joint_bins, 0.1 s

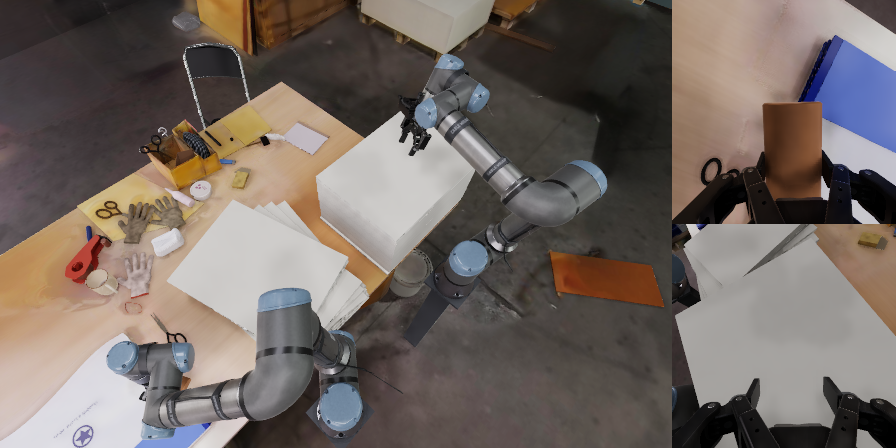R joints -101 -80 -94 -98 113 -73, 394 -425 386, 5 39 -92, 87 -46 -15, 76. L joints -42 -105 -109 -54 93 200, 451 647 97, -2 5 -100, -47 88 6, 62. Camera -55 401 1351, 36 -38 -85, -72 -69 0

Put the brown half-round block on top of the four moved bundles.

128 128 128 128 128 128 220 124 135 132 116 125 124 67
